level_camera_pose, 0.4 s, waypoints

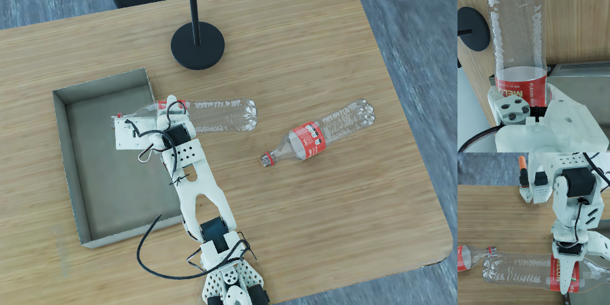R -87 665 265, -14 91 38, 4 39 -92, 61. Camera 810, 1 95 32, 100 -1 0
R478666316486591538504539408061

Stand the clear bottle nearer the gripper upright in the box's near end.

R460653302455574550476544414055
